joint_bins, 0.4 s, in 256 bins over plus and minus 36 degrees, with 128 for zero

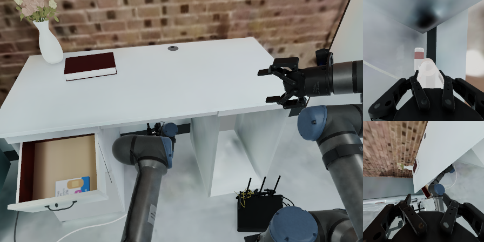R joints -97 -43 -123 -53 141 49, 269 -263 202, 57 71 -40, -15 -39 -91, 88. L joints -107 -174 -52 -7 113 -108, 872 10 -528, 64 22 -74, 75 5 66, 60. Camera -272 73 603, 73 -14 -66, -19 -98 0

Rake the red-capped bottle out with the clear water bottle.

128 128 128 128 128 128 255 131 116 156 107 124 129 60
